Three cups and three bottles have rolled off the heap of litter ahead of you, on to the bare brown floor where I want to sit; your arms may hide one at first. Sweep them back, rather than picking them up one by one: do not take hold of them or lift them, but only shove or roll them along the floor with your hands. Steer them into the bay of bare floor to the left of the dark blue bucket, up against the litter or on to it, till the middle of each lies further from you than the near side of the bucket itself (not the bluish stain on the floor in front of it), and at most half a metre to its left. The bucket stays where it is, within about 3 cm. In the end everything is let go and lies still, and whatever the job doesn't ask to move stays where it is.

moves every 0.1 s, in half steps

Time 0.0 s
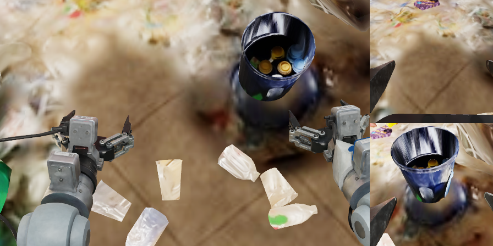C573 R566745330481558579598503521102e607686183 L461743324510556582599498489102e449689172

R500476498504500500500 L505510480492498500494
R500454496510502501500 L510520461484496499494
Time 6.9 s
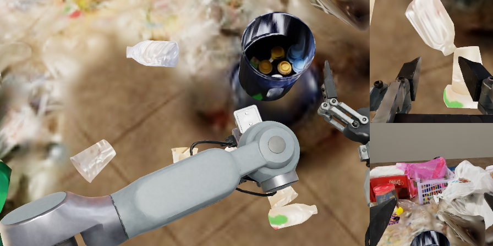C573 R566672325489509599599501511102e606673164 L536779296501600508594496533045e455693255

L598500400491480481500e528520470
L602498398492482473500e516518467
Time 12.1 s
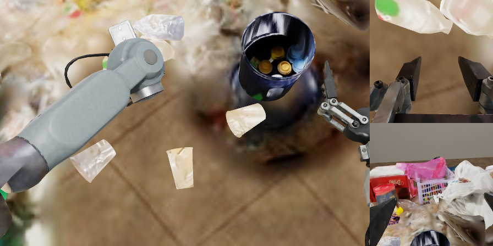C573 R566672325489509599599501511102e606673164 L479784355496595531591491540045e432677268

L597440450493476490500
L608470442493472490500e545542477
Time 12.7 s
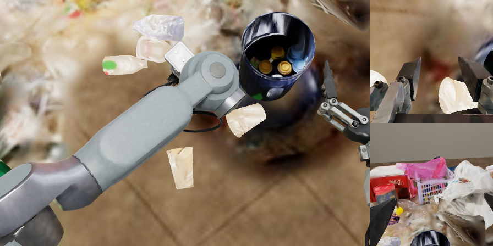C573 R566672325489509599599501511102e606673164 L513778338499597524572484568045e449687264

L609502456493470484500
L607502460492470473500
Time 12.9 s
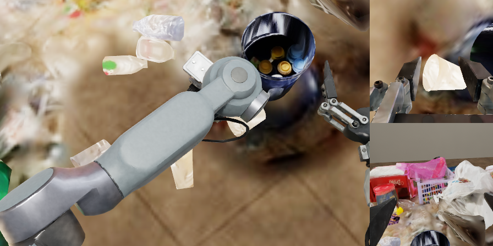C573 R566672325489509599599501511102e606673164 L522778335501597523565482574045e454688263

L612500463492470463500
L604500474492470457500
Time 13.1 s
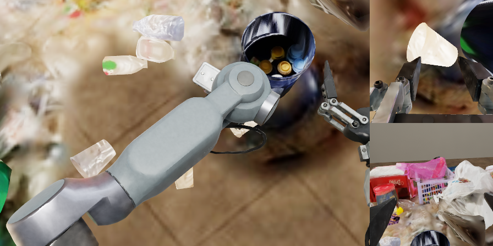C573 R566672325489509599599501511102e606673164 L537778331515597520551475582045e459692259

L607498478491472451500e520522463
L575498486492480461500e505512476
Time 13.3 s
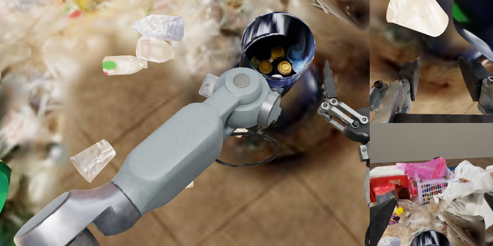C573 R566672325489509599599501511102e606673164 L549778329530593520539469587045e461694255

L547502493496490474500
L522502497499496488500
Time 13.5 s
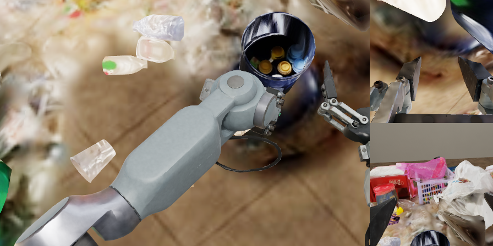C573 R566672325489509599599501511102e606673164 L552777329536591520535467588045e461695254

L504504496
hold
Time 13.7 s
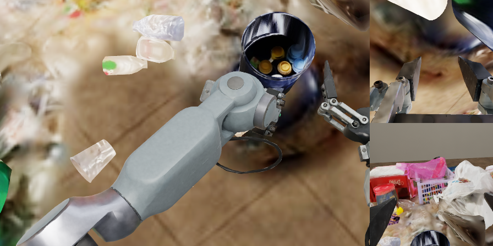C573 R566672325489509599599501511102e606673164 L553778328537591520534467588045e461695253

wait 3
L496532498502504502500
L492562498504510506500
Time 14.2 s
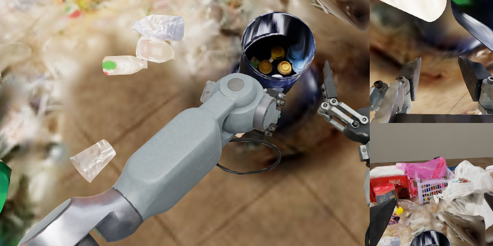C573 R566672325489509599599501511102e606673164 L553782329537591520536466587045e462695253

L490582491500508506500
L494580496
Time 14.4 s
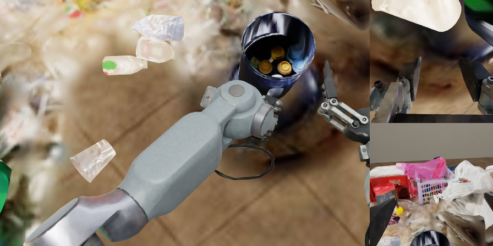C573 R566672325489509599599501511102e606673164 L553789328536591520538466586045e464695254

L472552498501504514500e503488524
L450526497502510526500e488482533
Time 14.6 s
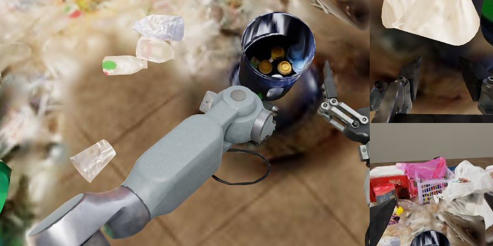C573 R566672325489509599599501511102e606673164 L549794327530593519542469585045e464694256

L425504510504518536500
L407498513504520542500
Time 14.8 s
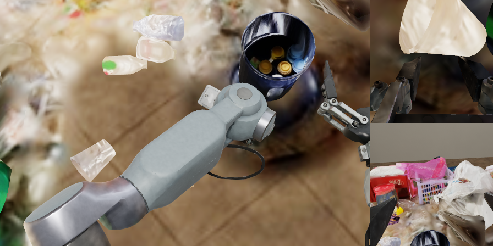C573 R566672325489509599599501511102e606673164 L543795328522596518549473583045e463692259

L396496524506520540500
L392496526506520536500
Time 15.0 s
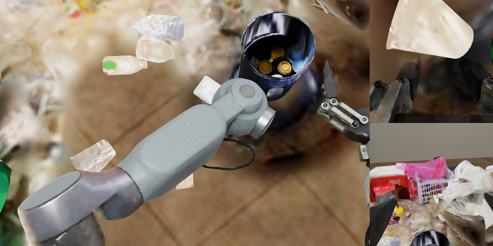C573 R566672325489509599599501511102e606673164 L529795331505598520561481577045e460689263

L390500534505518524500
L394502538505518514500
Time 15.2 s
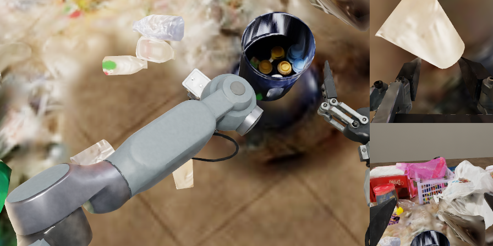C573 R566672325489509599599501511102e606673164 L518795334499598521567485573045e455687265

L391502548508516508500
L399500550508516506500
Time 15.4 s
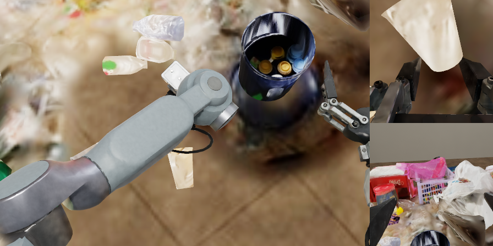C573 R566672325489509599599501511102e606673164 L506795339498597523571485568045e449686266

L402502558508514504500
L404508562508514504500
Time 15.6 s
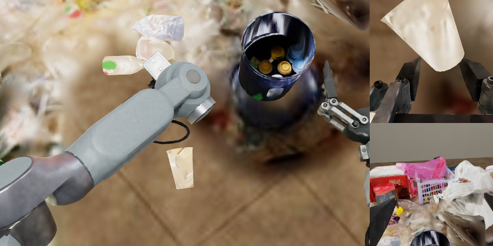C573 R566672325489509599599501511102e606673164 L497796345499596527575483564045e444684267

L400510566510508505500
L400506570510506505500
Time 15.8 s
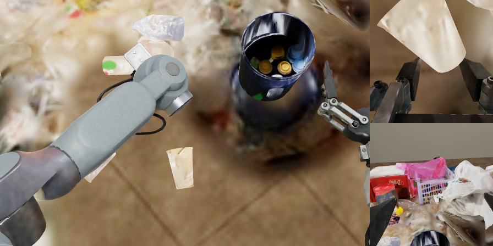C573 R566672325489509599599501511102e606673164 L488797352499595530578482560045e441682268

L410500569512502505500
L414494569514498503500e486492503
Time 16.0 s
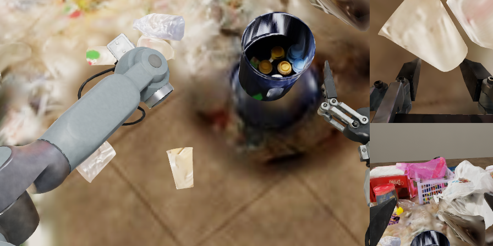C573 R566672325489509599599501511102e606673164 L479796360498594535578480559045e440680269

L439494548510498501500e490498497
L454496533508494498500
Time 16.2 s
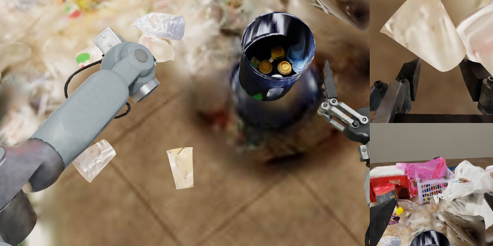C573 R566672325489509599599501511102e606673164 L474796365497592538577478559045e439680269

L481500515
L492500504
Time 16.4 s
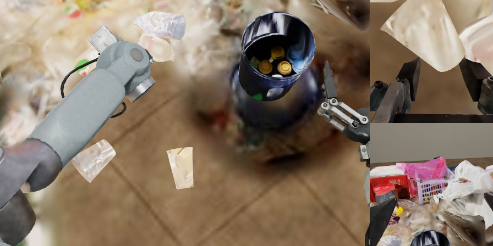C573 R566672325489509599599501511102e606673164 L472796366498592540577476559045e439680268

hold
hold
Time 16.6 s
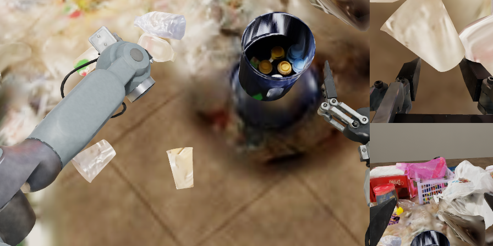C573 R566672325489509599599501511102e606673164 L472796366498592540577476559045e439680268

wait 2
L511484485496500500500
L524466469492498500500
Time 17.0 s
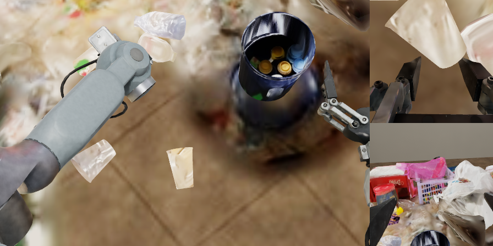C573 R566672325489509599599501511102e606673164 L472794363496593537576479561045e437680268

L545436451490500499500
L556414437486504497500
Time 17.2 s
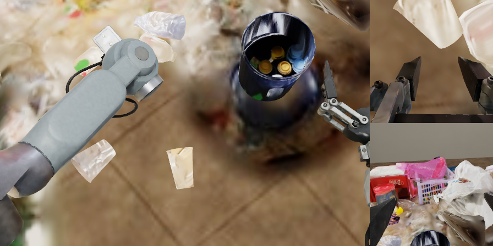C573 R566672325489509599599501511102e606673164 L476787357495595532576482562045e433679266

L565428418486510497493
L566450404488514499493
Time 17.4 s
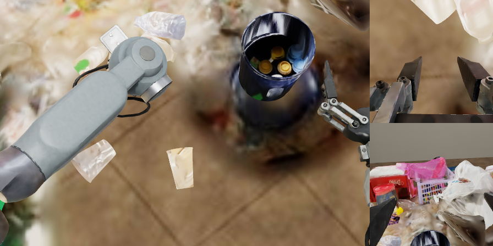C573 R566672325489509599599501511102e606673164 L481780349496596528578485561041e430679264

L563482380484514499489e487524455
L558496373484514499492e493528451
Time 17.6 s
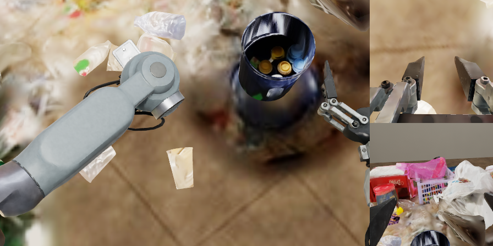C573 R566672325489509599599501511102e606673164 L487779336497597522581489558035e428681260

L552500369484514499490
L546498372486514501493
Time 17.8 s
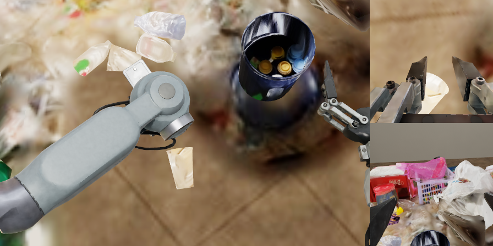C573 R566672325489509599599501511102e606673164 L490779326498598518583492555030e427683256

L544500370488514501492
L544500368488514499495
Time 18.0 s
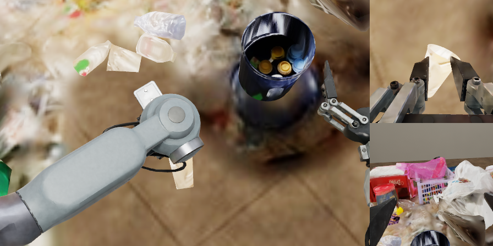C573 R566672325489509599599501511102e606673164 L495779310498599513586495551024e426684252

L541500374488514499500
L539498382490514499500
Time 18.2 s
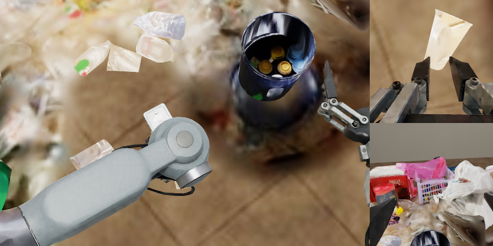C573 R566672325489509599599501511102e606673164 L499779298498600509588497547023e425685248

L531498412494510500500
L524500437498506500500
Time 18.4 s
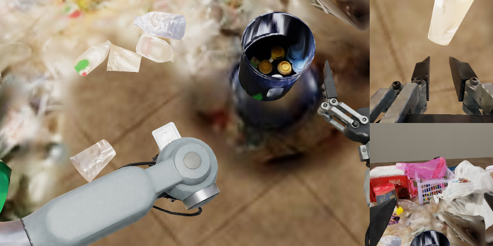C573 R566672325489509599599501511102e606673164 L501779290498600508589498545023e425686246

L512500471
L507500484
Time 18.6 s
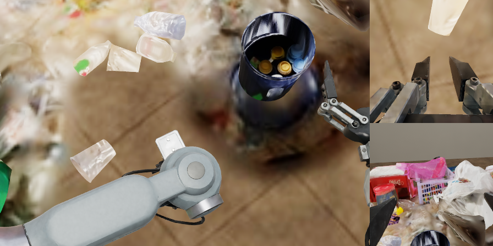C573 R566672325489509599599501511102e606673164 L502779287499600508590498544023e425687245

hold
hold
L496534496498494500500
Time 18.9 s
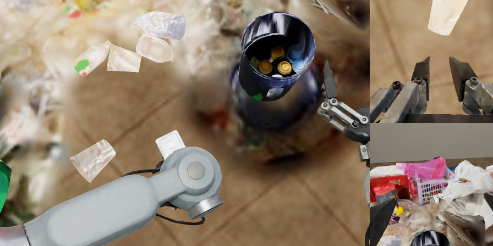C573 R566672325489509599599501511102e606673164 L503780287499600508589497545023e425687245

L490570491496488500500
L488590491496492502500
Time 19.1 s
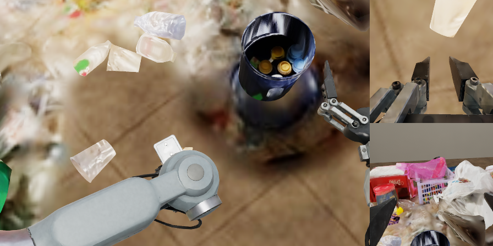C573 R566672325489509599599501511102e606673164 L502787287499600507588498548023e427688244

L492588496
L495556516500498500500
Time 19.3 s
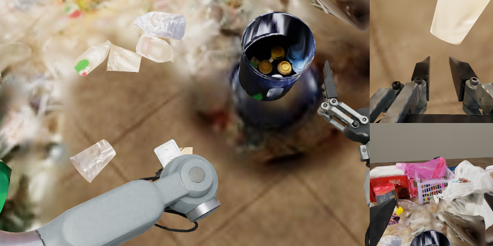C573 R566672325489509599599501511102e606673164 L502795287499600506587498549023e429690243

L490528535
L488508571506498500500
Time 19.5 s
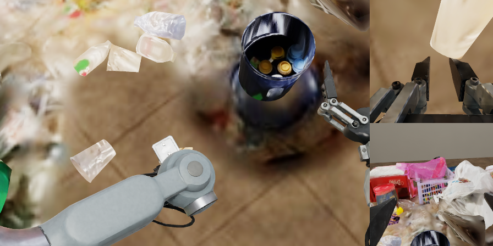C573 R566672325489509599599501511102e606673164 L501797292499600507587498549023e431690245

L484500595510498501500
L472498607510502501500
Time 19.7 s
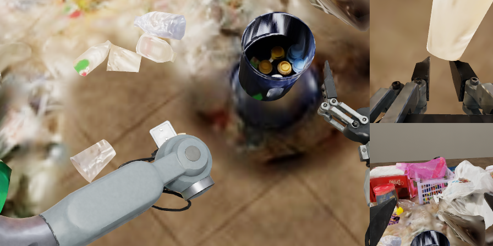C573 R566672325489509599599501511102e606673164 L499797301499599511587496549023e432689248

L463500610510504503500
L454500607508504502500e510492529
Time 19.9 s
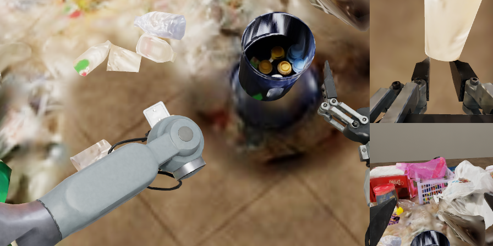C573 R566672325489509599599501511102e606673164 L496797310499599513588495548023e432688251

L452500605508506502500e509492525
L442500601510506503500
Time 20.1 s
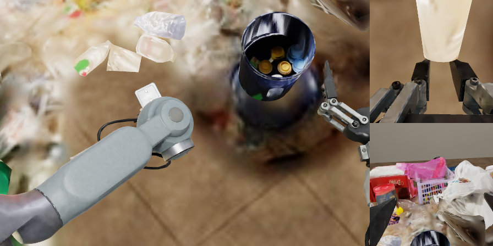C573 R566672325489509599599501511102e606673164 L491797323499599517589494544023e433687254

L440500599512506503500
L430500594512508503500
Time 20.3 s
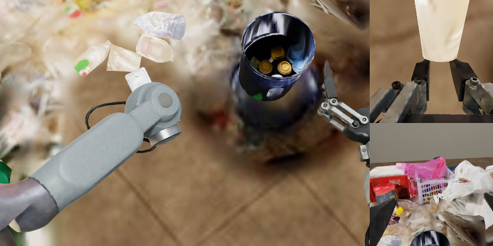C573 R566672325489509599599501511102e606673164 L487797331499598521590492542023e433685257

L424500592512508505500
L421502581510508505500
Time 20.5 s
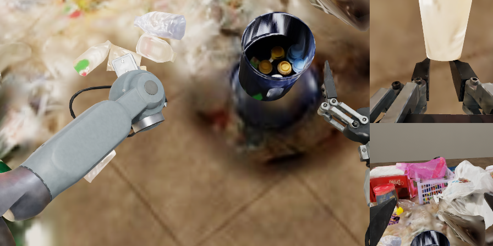C573 R566672325489509599599501511102e606673164 L478797343499597526592491538023e432682260

L428502572510508505500
L439502552506504504500e499492510
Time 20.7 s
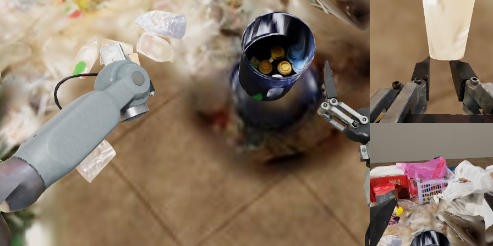C573 R566672325489509599599501511102e606673164 L471797350498596529593491535023e431681262

L458502534504502502500e504498506
L485502517
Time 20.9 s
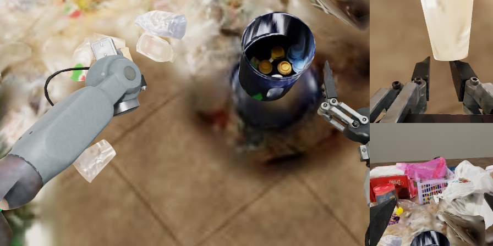C573 R566672325489509599599501511102e606673164 L468797352498595531593491535023e431681263

L496502504
hold
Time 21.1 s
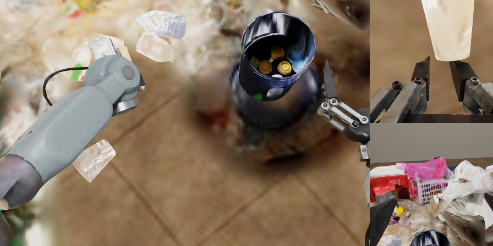C573 R566672325489509599599501511102e606673164 L467797353498595531593491535023e431680263

hold
hold
L511482487498500500500
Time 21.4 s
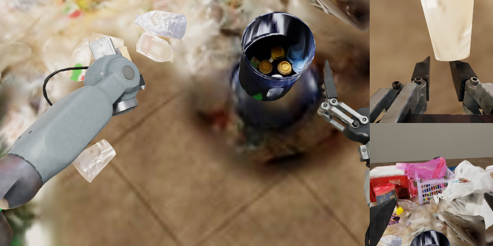C573 R566672325489509599599501511102e606673164 L467797352497595530593491535023e431680263

L522464473496500500500
L523440453494512502500
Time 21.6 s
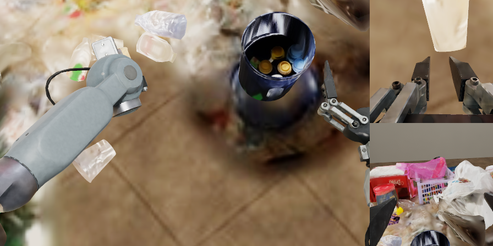C573 R566672325489509599599501511102e606673164 L469792349497596528594493534023e428680261

L518426439492524504500
L498428432492534508500
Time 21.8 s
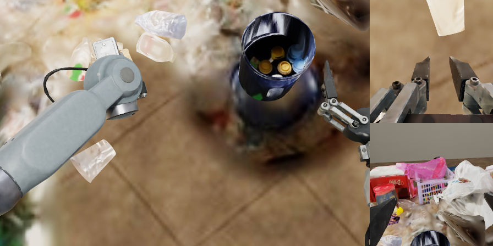C573 R566672325489509599599501511102e606673164 L468785342497597525597497524023e421677259

L489438423492544508500
L467466420490546505500
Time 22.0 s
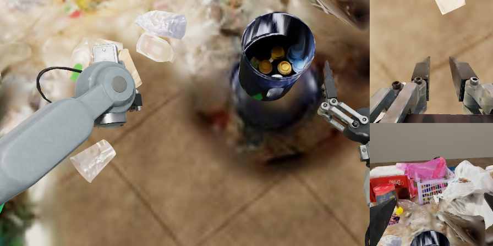C573 R566672325489509599599501511102e606673164 L466780335498598522600500508023e414673256

L451486421492546506500
L439498420500546502500e418424471
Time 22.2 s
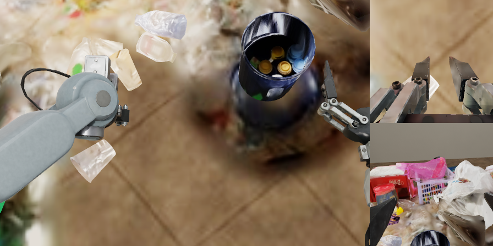C573 R566672325489509599599501511102e606673164 L461779329499598520600502495023e408669253

L439498420506546498500e414410463
L431498418516546497504
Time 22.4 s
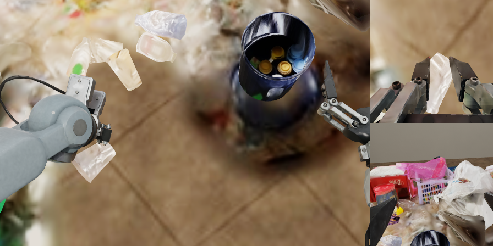C573 R566672325489509599599501511102e606673164 L452779321505597525597502474023e397658247

L441498418523544491500
L443504412519542489500
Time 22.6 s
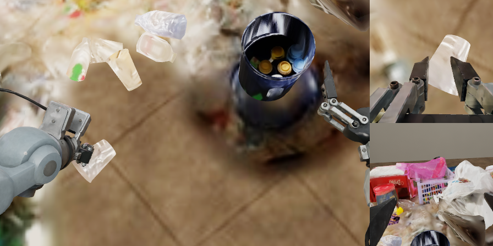C573 R566672325489509599599501511102e606673164 L446778314513594532591501458026e390650239

L451504417519542489500
L462504438512528493500
